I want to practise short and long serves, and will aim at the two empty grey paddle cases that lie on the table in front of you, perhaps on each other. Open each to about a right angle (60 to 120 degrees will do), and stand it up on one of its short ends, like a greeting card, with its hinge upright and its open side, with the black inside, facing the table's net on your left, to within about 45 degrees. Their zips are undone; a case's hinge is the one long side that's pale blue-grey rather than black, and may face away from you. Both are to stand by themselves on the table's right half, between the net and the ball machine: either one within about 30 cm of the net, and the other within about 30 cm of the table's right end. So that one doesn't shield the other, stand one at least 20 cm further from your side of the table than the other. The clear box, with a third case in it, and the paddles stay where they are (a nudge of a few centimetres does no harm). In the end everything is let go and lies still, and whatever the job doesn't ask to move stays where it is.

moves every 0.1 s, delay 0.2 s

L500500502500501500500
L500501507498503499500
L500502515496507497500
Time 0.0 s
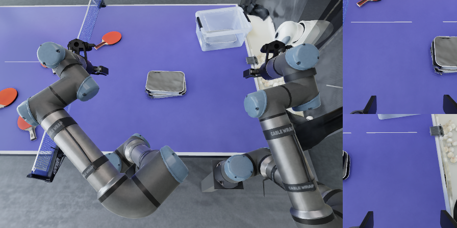C563 R595667383502588548600499498088 L410666388501587550600499499087

L501504525493512496500
L502508536491518493500
L504513547489523492500
L506520557487528490500
L510528567485531488500
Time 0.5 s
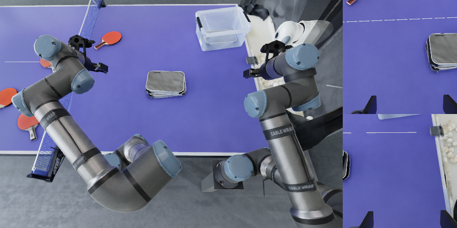C563 R595667383502588548600499498088 L410667393509589545599495490087

L514538575484534486500
L520549581483536484500
L527561584483538483500
L534573585483539482500
L542584583483539481500
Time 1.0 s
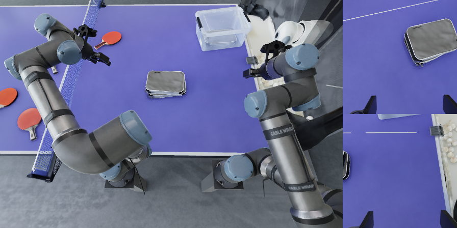C563 R595667383502588548600499498088 L412676414532592524590479461087

L535568563487529485500
L540575558488528484500
L545581554488527484500
L552591552487528483500
L557598547487528482500
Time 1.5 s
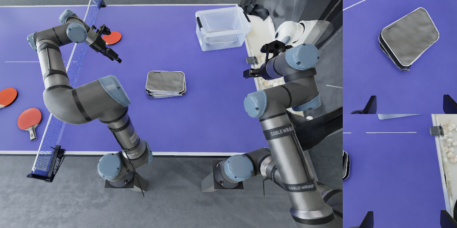C563 R595667383502588548600499498088 L422698436552585495565457438087

L559600540487527482500
L557595531488524483500
L552585523490520485500
L543571515492516488500
L532553509494511491500
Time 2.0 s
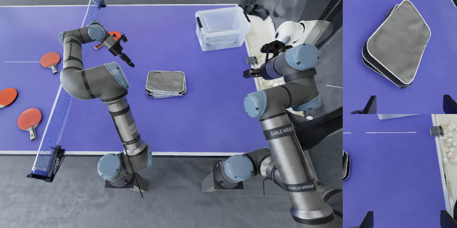C563 R595667383502588548600499498088 L437726451562572469536439430087

L521534505496507495500
L512520503498504497500
L507510502
L504505501
L502503501
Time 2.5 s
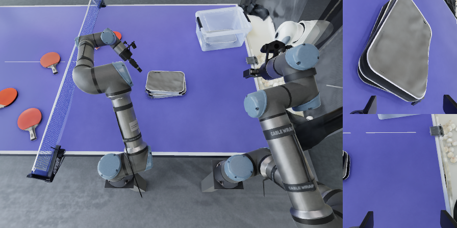C563 R595667383502588548600499498088 L446741454563565458523432430087

hold
hold
hold
R498501503499499499500
R494502511498495497500
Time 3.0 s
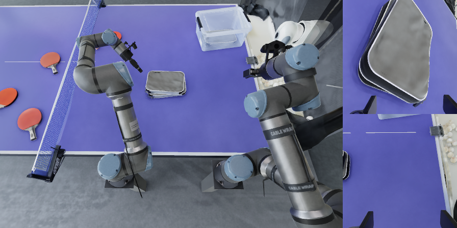C563 R595667383502588548600499498088 L447742454563564457522432430087

R487506524495490495500
R477510540493483491500
R467517556490476488500
R456526571487469485500
R446537583484462483500
R436550593482457482500
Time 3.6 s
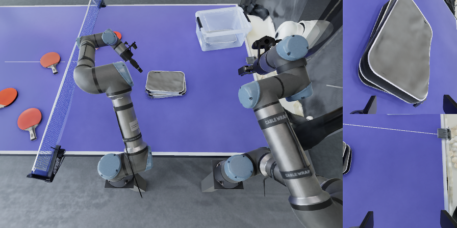C563 R591669389502590544599494508088 L447742454563564457522432430087

R448542573486466486500
R441553576484463486500
R434566578483460486500
R425582583481455485500
R439569565485463488500
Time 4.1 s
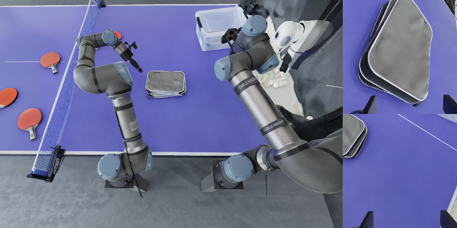C563 R572682415504596529585481550088 L447742454563564457522432430087

R434580564484461488500
R432589560483460489500
R446572546486469491500
R443582544485467491500
R443588539485467492500
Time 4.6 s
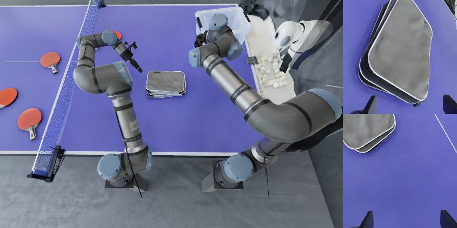C563 R552705435509599515554483582088 L447742454563564457522432430087

R442594536485466492500
R446593531485467493500
R454583524487472495500
R466563517490479496500
R478542510493486498500
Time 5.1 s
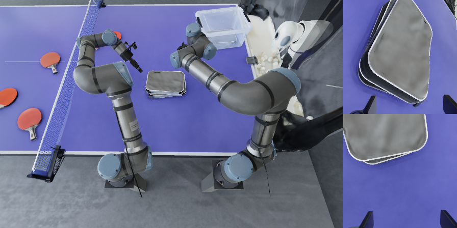C563 R535731446515599503521493597088 L447742454563564457522432430087

R487525506496492499500
R493513503498496499500
R496506502
R497503501
R498501501
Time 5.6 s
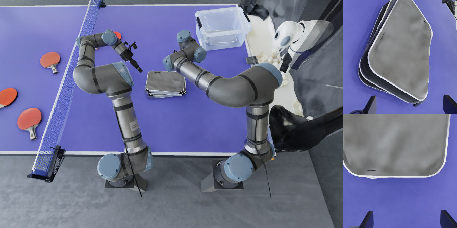C563 R528744449517598499507500600088 L447742454563564457522432430087

hold
hold
hold
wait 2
R501506500500500501460 L500506500500500500460
R501512501500500501460 L500512500500500500460
